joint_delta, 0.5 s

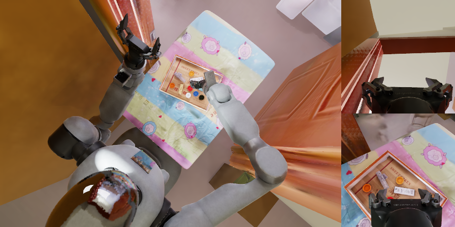R joints 19 73 -89 81 94 -30 4, 539 74 135, 25 43 -87, 86 -51 0, 79. L joints 69 -84 -38 -127 -1 -36 1, 376 234 747, 30 -7 95, 8 -99 -10, 102. Camera 200 -11 1329, 8 6 -99, 65 -76 1

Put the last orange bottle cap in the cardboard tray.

R508504489505504505500501
